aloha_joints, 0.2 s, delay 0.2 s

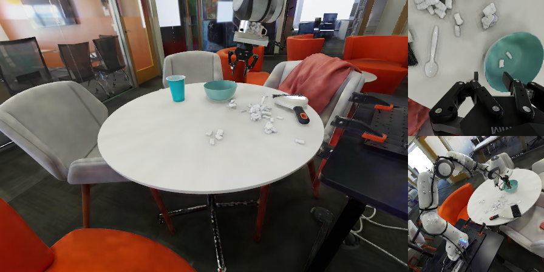R joints -9 42 -5 -101 20 151 25, 676 -142 122, 16 9 -98, 81 56 18, 51. Camera 175 616 347, 60 -59 -54, -73 -68 -6
[-0.149, 0.738, -0.083, -1.767, 0.356, 2.629, 0.434, 0.59]

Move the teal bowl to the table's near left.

[-0.160, 0.809, -0.075, -1.673, 0.367, 2.602, 0.447, 0.59]
